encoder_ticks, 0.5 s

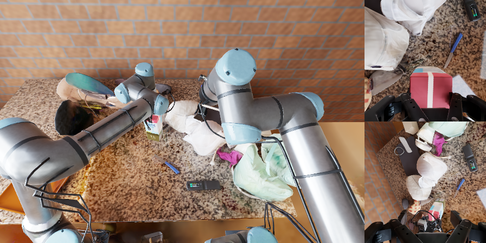R joints 100 -112 93 -103 -89 -59, 407 -134 527, 52 12 -85, -81 37 -45, 87. L joints 55 -69 80 -101 -90 -110, 596 91 236, 0 0 -100, -97 26 0, 64. Camera -75 -48 998, 64 -2 -77, -2 -100 2
3191,776,3107,871,1036,1378,87,2670,1261,2962,896,1025,795,64

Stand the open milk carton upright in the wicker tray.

3191,776,3107,871,1036,1378,87,2791,1226,3007,886,1025,916,25
